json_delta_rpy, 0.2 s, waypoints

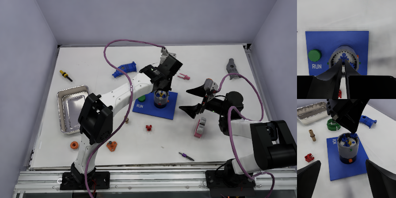R 307 -127 158, 43 90 -1, 90 -43 0, 85. L 386 -31 149, 63 -15 -77, -23 -97 0, 6. Camera -155 47 969, 50 -1 -87, -1 -100 1

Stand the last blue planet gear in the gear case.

{"right": {"position": {"x": 0.0, "y": 0.1, "z": 0.2}, "rotation": {"roll": 0.0, "pitch": -0.1, "yaw": 0.0}, "grip": 1.00}, "left": {"position": {"x": -0.6, "y": -0.6, "z": -0.9}, "rotation": {"roll": 0.0, "pitch": -0.4, "yaw": -0.2}, "grip": 0.00}}
